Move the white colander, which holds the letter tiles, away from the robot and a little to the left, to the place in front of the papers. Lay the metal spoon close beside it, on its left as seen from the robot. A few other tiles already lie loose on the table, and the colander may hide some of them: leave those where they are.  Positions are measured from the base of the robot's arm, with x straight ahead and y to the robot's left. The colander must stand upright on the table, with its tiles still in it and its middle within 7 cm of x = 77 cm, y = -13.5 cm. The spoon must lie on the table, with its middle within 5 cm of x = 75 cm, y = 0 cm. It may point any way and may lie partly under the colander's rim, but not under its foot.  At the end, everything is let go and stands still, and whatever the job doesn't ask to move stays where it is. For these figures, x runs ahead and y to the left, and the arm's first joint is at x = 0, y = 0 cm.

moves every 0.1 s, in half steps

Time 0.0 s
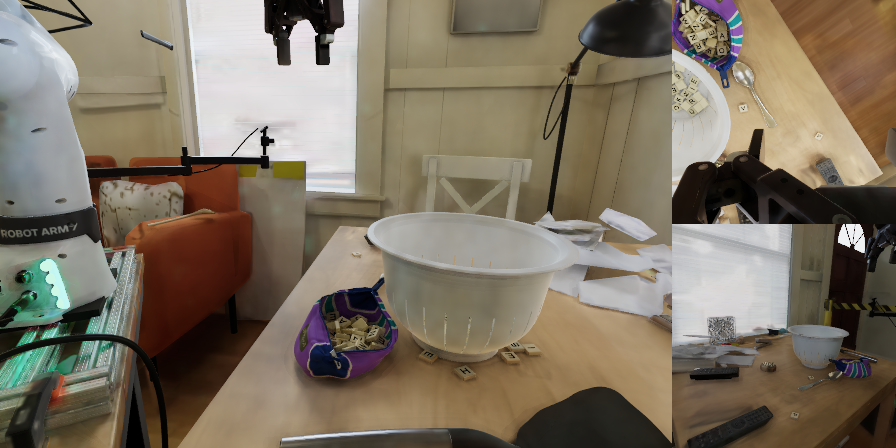C515 R486479396502599514432491572088e368403363

R515524497492498494466
R531550497484496487466
R546574494477492481469
R553588494471492479479
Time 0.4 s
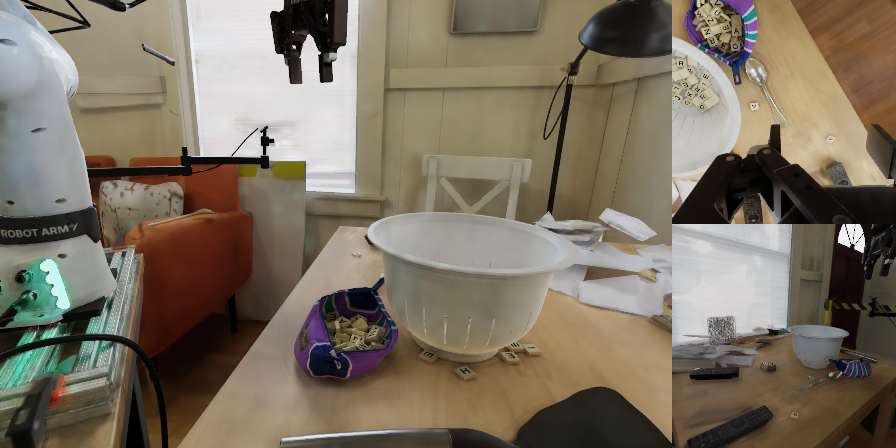C515 R490485396507600507429500571061e370403364

R552586493471494479489
R553586491471494479500
R556584488470494476500
R554580487472496477500
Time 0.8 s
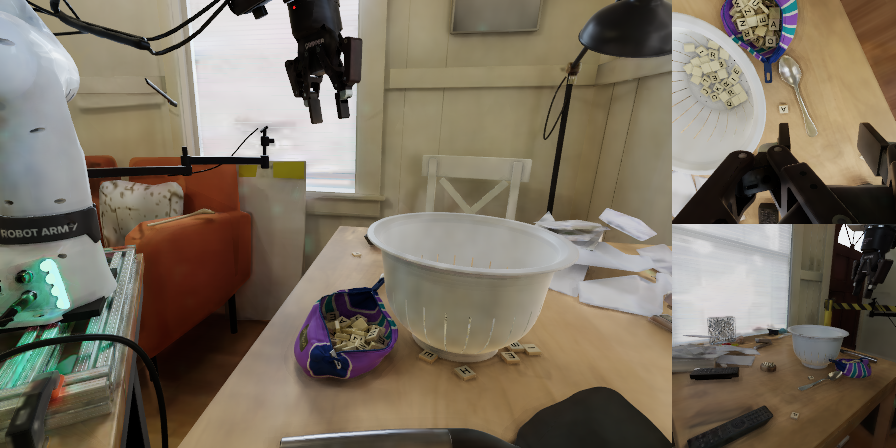C515 R498498396517598494427517566054e376400369

R554580487472496477500
R556582488472494477500
R554580490474494479500
R552580490478494480500
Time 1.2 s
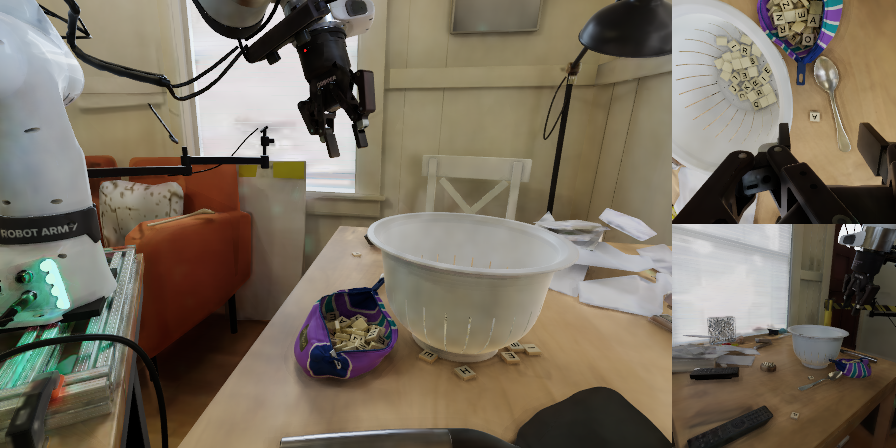C515 R505510394528594480427534560054e384398375

R548574492481496482500
R545564492484496485500
R538554495487498487500
R531538497492498491500
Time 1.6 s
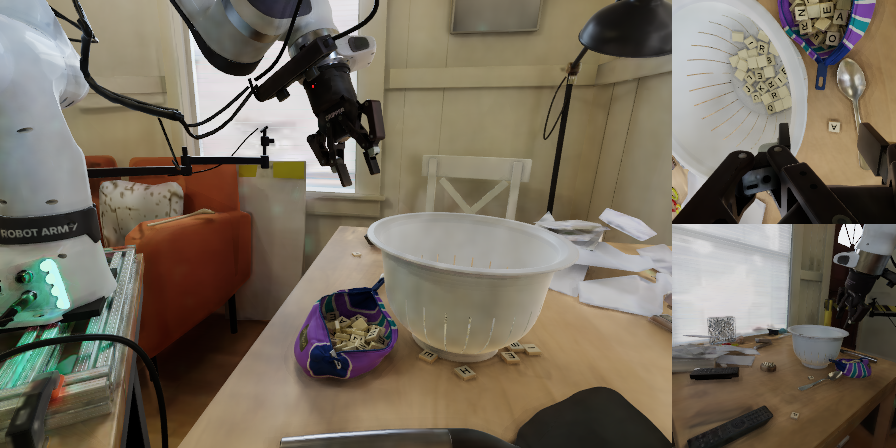C515 R510520393534590473428544554054e394397380

R528528497496500492500
R528520497499500494500
R529516495
R527516496
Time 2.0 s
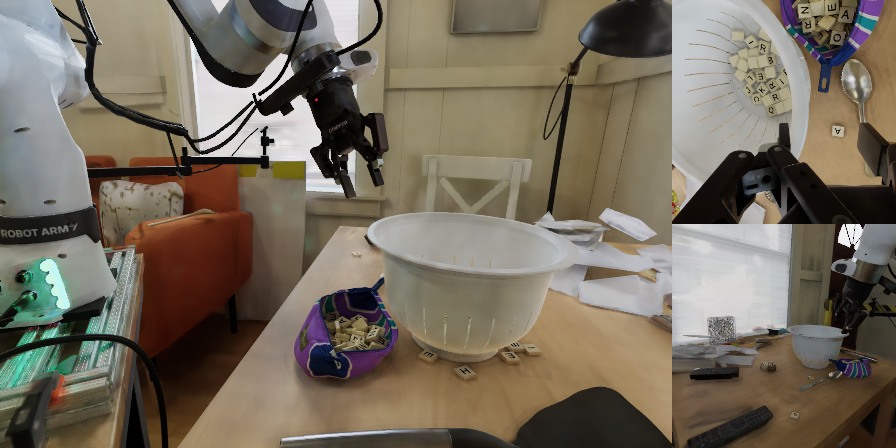C515 R511524393535589472428545554054e399398381

R527514496
R525516497
R525516497
R522512498
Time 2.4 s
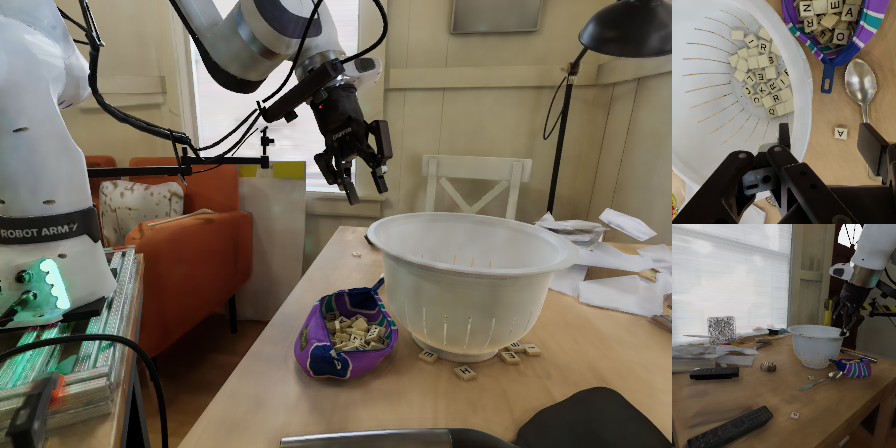C515 R513526392535589472428545554054e402398382

R521506499
R517502501
R516498500
R514496501
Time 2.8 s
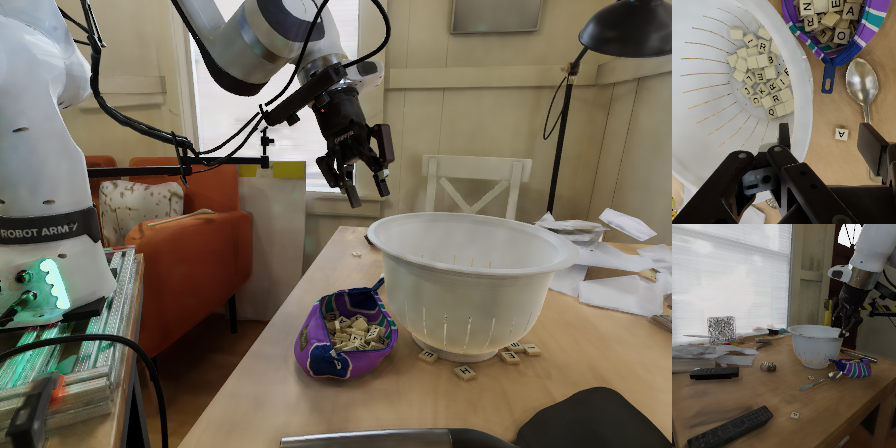C515 R514527392535589472429545554054e404398382

R513496500
R513498500
R507500501
R504500501
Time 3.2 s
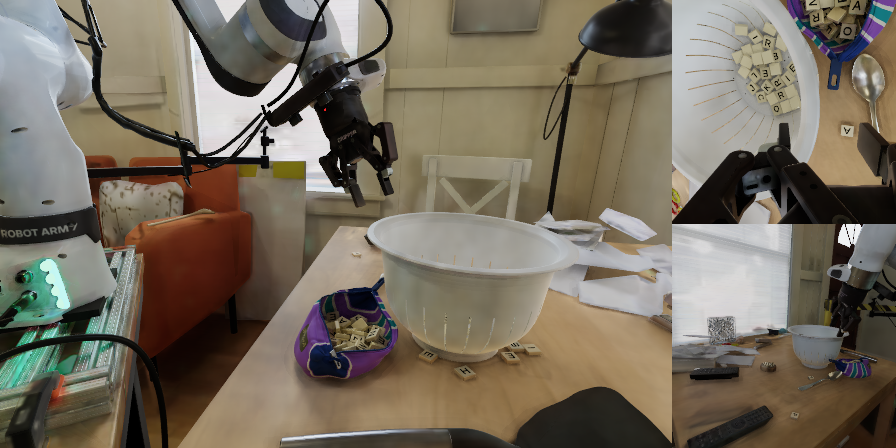C515 R515527392536589472429546554054e404398382

hold
hold
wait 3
R508522491
R517542483
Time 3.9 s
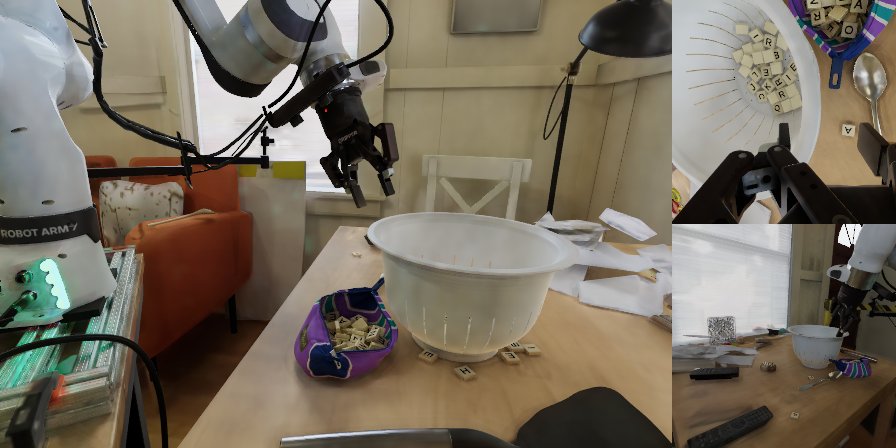C515 R516527391537589472429546554054e406399382

R527568476
R535586472
R532572480
R533570481
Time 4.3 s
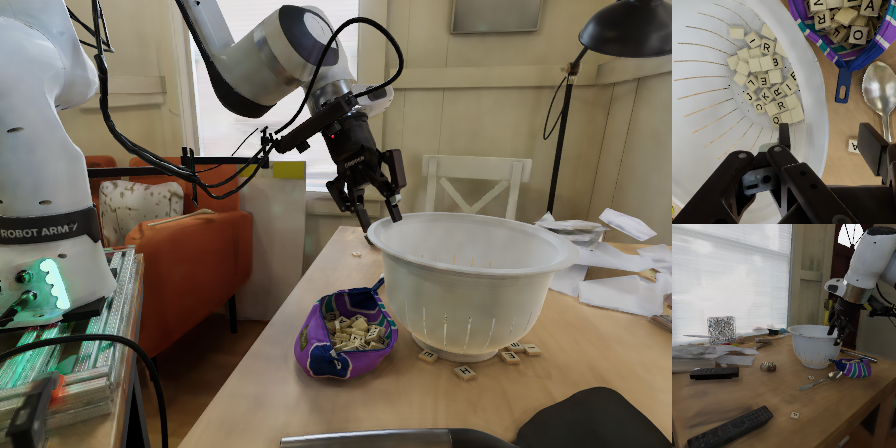C515 R519538388537589472429546554054e416401383

R536566480
R532554482
R528544484
R519528489500502500460
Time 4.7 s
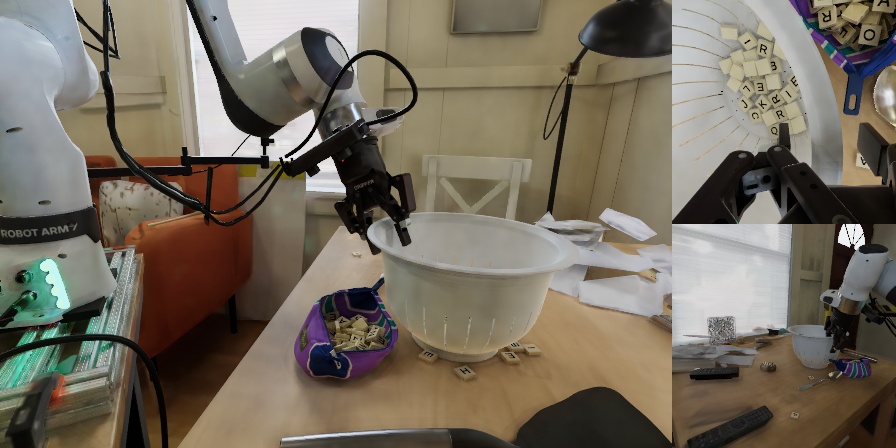C515 R522546385536589472429546554053e425404383

R514512496500500500460
R510502498498500499460
R507498498500500497460
R504496498500500497469
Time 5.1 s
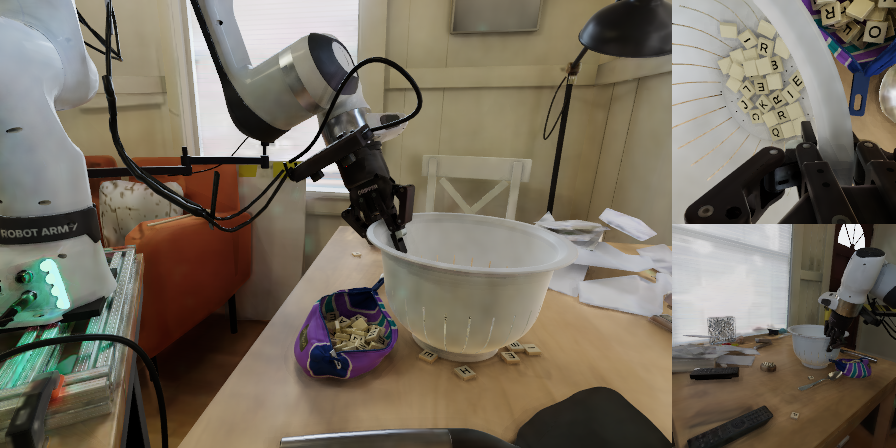C515 R523547385536589472429546554018e427405383

R501498498500500500478
R501498498500500500487
R501494498500500500487
R501496498498500499487
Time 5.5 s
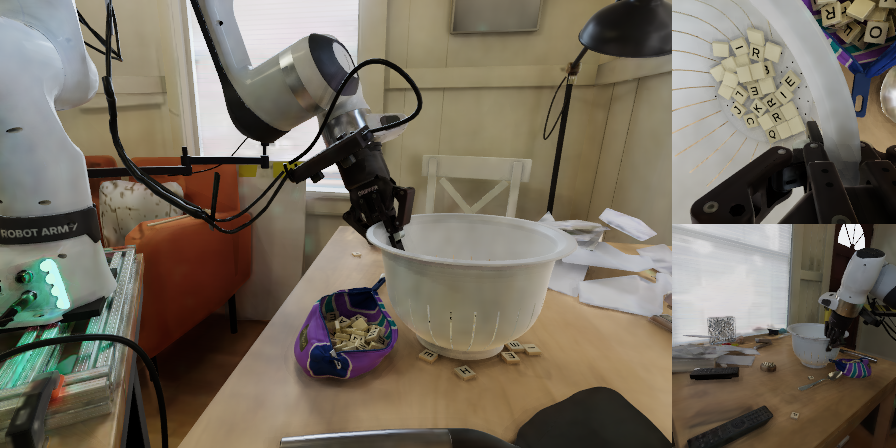C515 R523547385536589472430546554013e428405383

R500496500
R500496500
R500496500
R500496500
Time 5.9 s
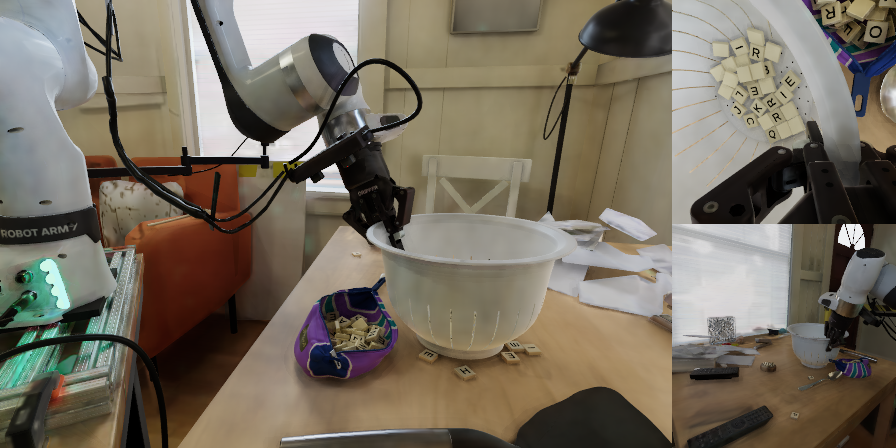C515 R523547385536589472430546554013e427405383

R501464498
R501434498
R500408497
R494392498
R484416495
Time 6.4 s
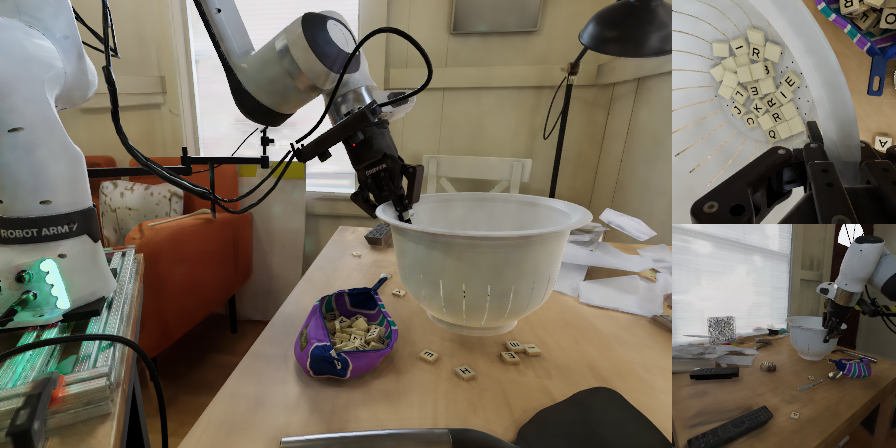C515 R527537386538588473431547555013e422403382

R474446494
R471474495496500505490
R471492495497500507490
R475496496497500507490
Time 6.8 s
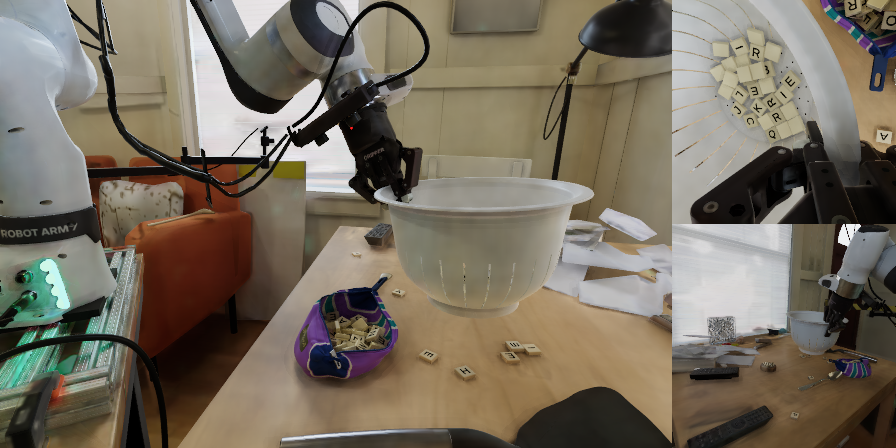C515 R526533385538588473431547555013e417401382

R480494496498500506490
R485492496
R490490497
R494492495
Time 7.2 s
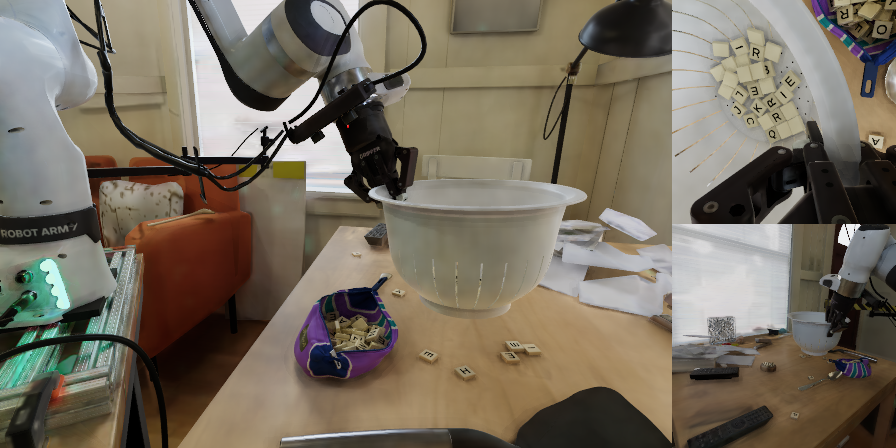C515 R524532385537589472430546554013e415401382

R498496496
hold
R503502497
R503504500
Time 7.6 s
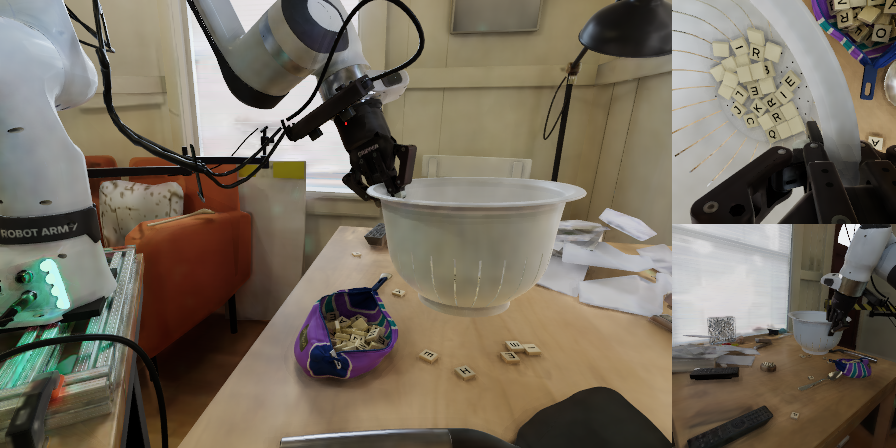C515 R523532385537589472430546554014e414400382

R504504501
R503504503
R503504503
R503504503
R504504501
R504504501
R521504522500496500490
R539504541501492498490
R559502563504488498490
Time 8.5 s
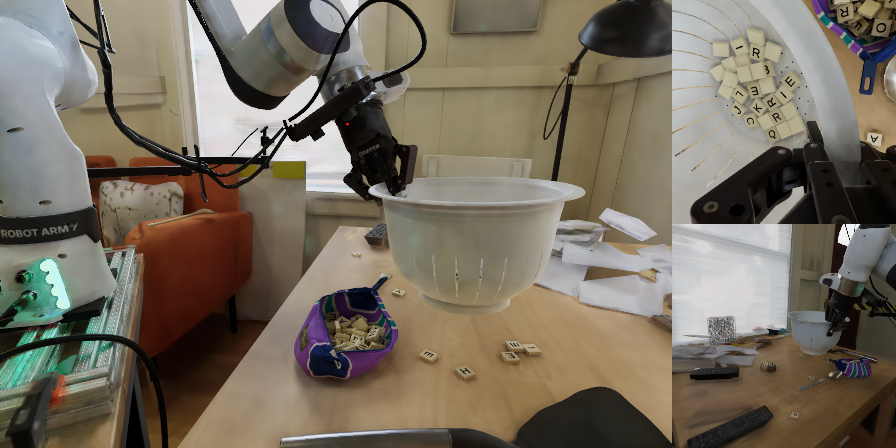C515 R524532387537589473429546553014e415401383

R572502576505486497490
R577504580505486497490
R580508582505484497490
R582510584505484497490
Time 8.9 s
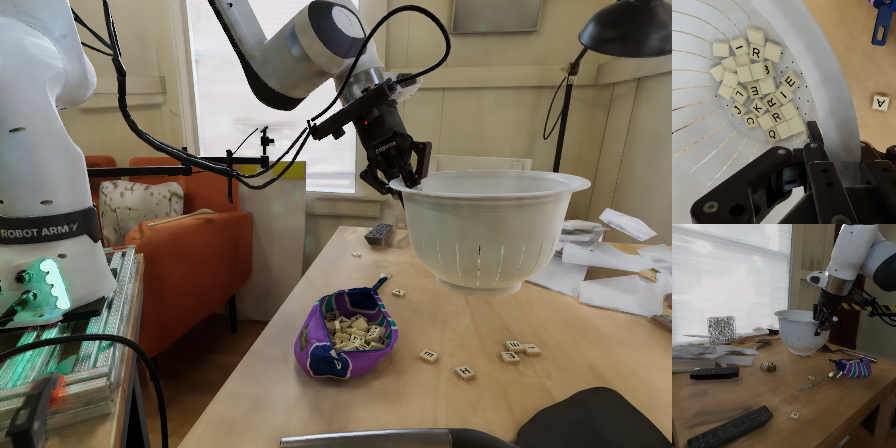C515 R533531398540589476426546549014e421403385

R581510581507484498490
R583508582508484496490
R583508585508484496490
R582508584507484495490
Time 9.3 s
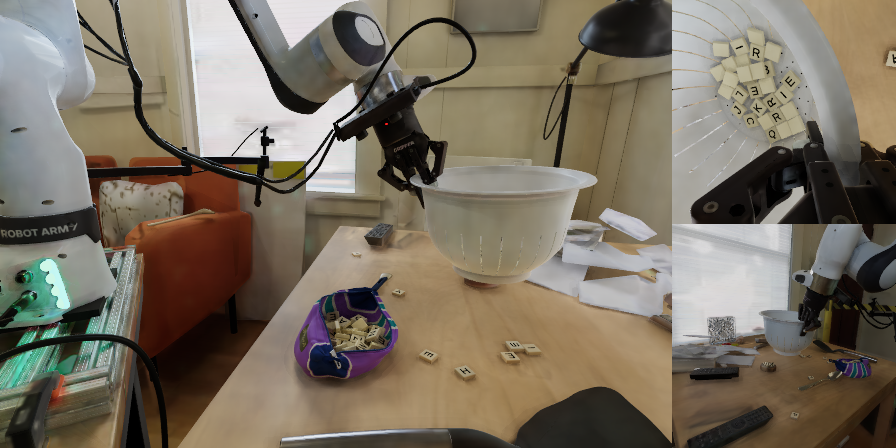C515 R542531408543589482424546545014e428406387

R583508585505482497490
R583510588505482497490
R583510585507484495490
R583512585507484495490
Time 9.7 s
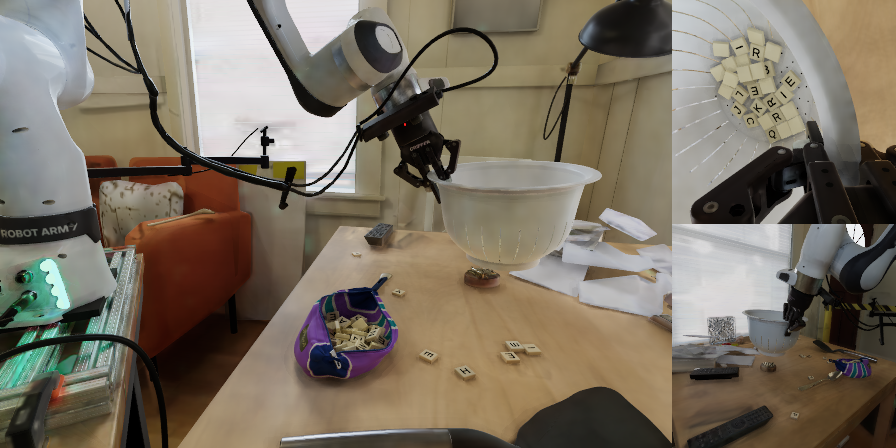C515 R552531419545588487421546540014e435410390

R583512585507484495490
R580514582507484495490
R562512563505488497490
R556518555504490498490
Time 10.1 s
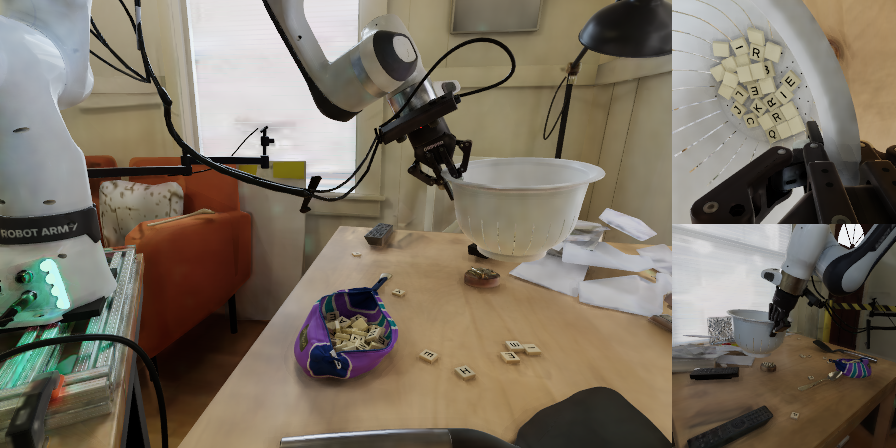C515 R560532429547588491419546536014e442415392

R549522547503492497490
R546524545503494497490
R542524544503494497490
R534518535
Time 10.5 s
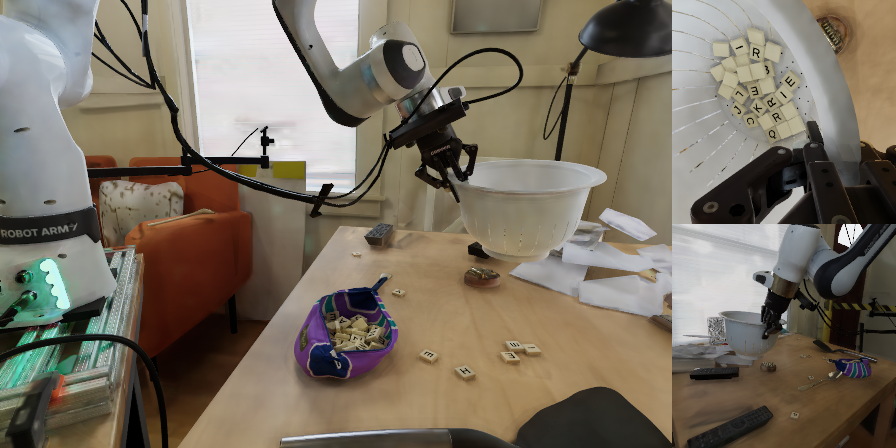C515 R565534433547588493419546535014e446418393

R527520527
R521522519
R517526517
R516526515
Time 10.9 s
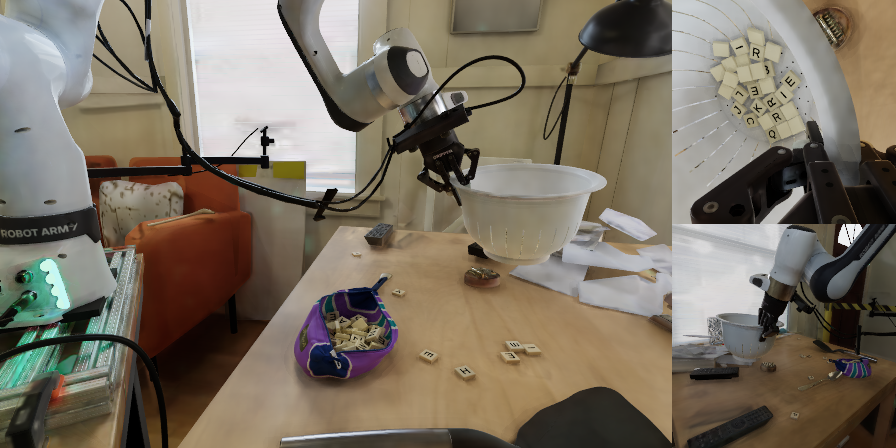C515 R566536435547588494418546535014e448420394

R517526517
R519526515
R519522515
R518516512
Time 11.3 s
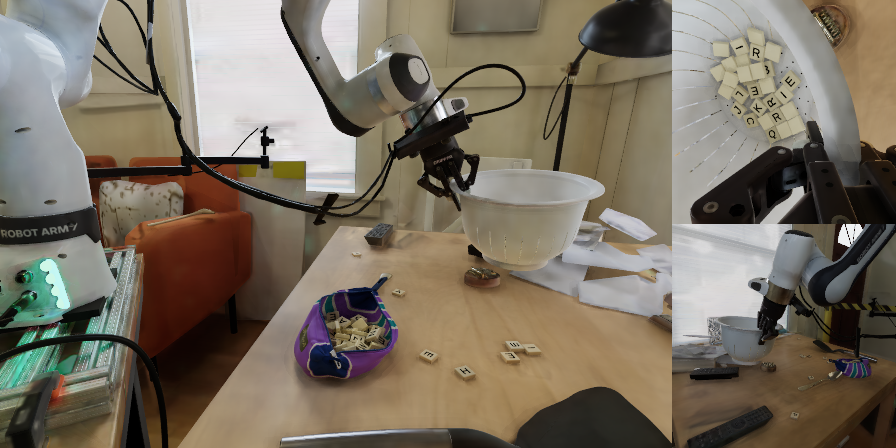C515 R566539435546588494418545535014e449421395

R517510511
R515506510
R514506511
R514506511
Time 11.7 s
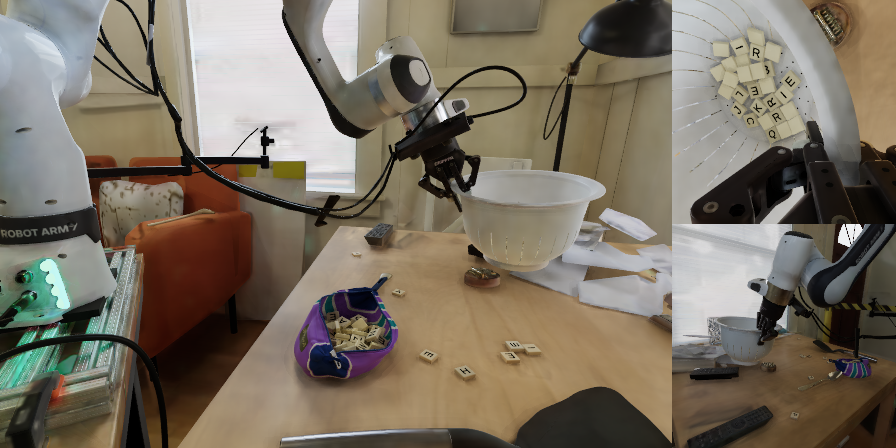C515 R567539436547588494418546534014e450422395

R511506509
R508506506
R506502502
hold
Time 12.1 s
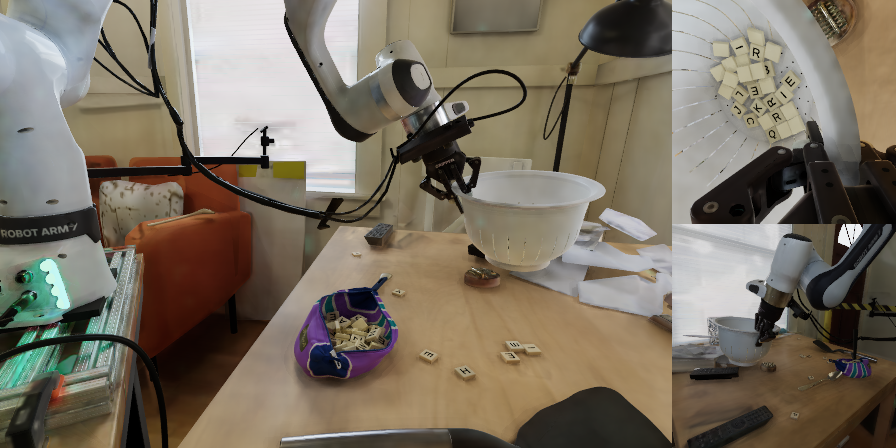C515 R568540437548588495418547534014e450423396

hold
hold
hold
hold
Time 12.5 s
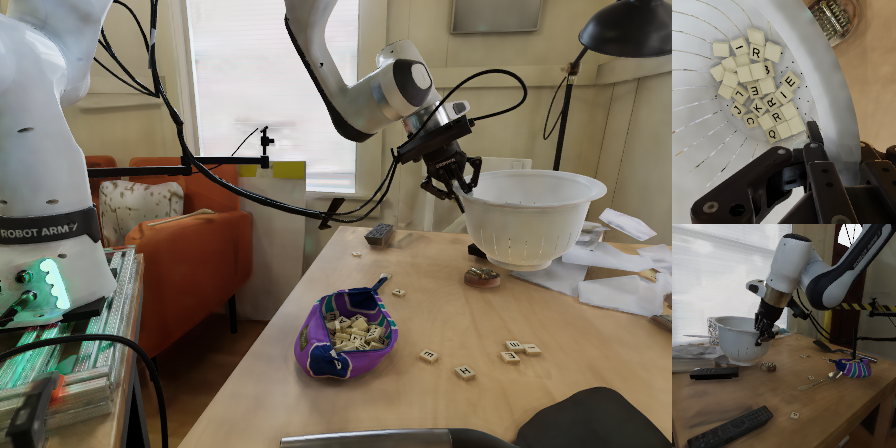C515 R569540437548587495419547534014e451423396

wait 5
R497510497
R497520497
R497528497
R498536499
R498534499
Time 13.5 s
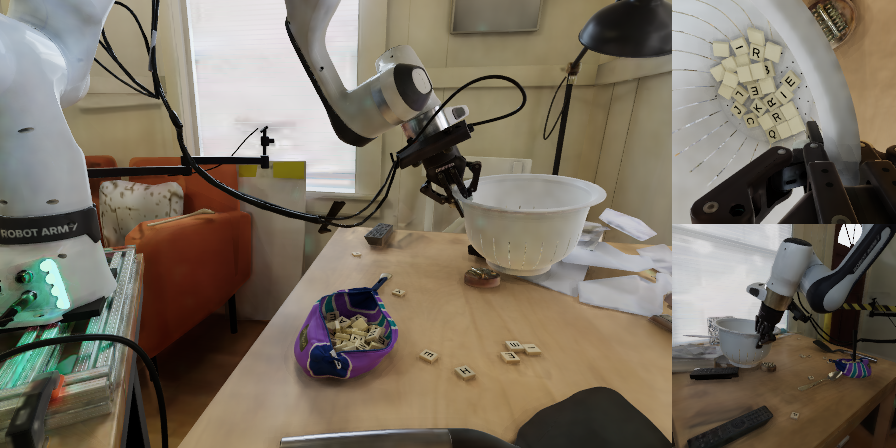C515 R568543436548587494419547534014e451424397

R500530500
R500522500
R502514501
R498510499
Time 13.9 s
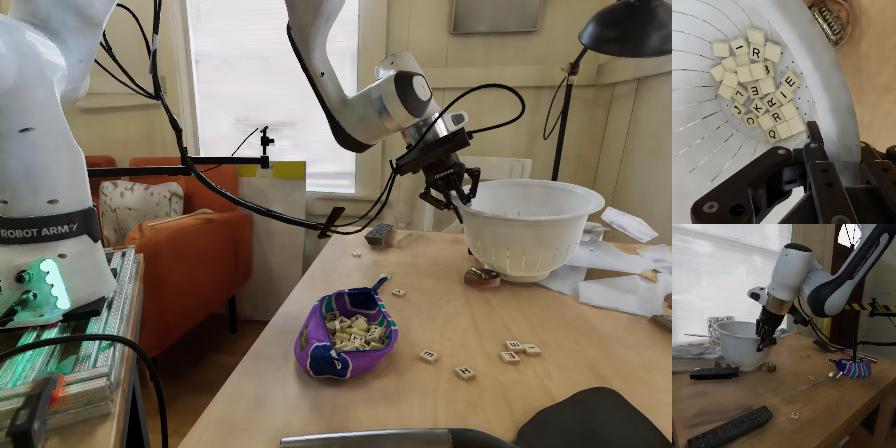C515 R568545436548587494419547534014e452425397

R493510497
R488510496
R483510492
R481510492
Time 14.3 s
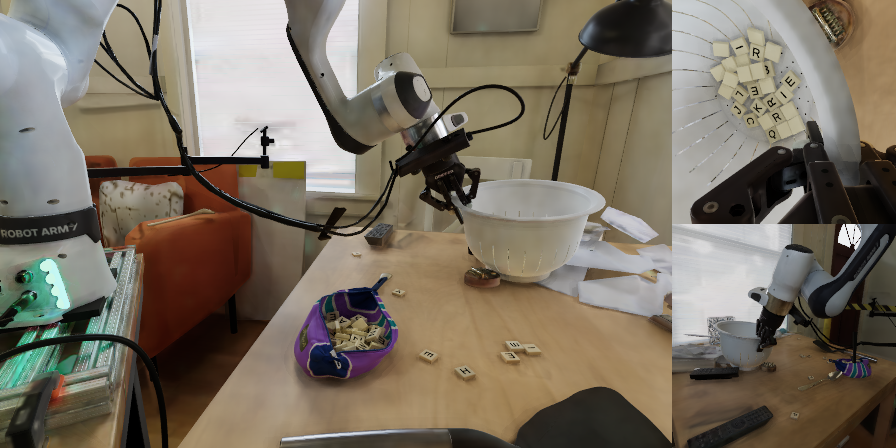C515 R568546436549587495419548534014e452426397

R479510491499500504490
R479508494498500506490
R481508495497500507490
R484510495495500509490
R487510497494500511490
R488510498493500512490
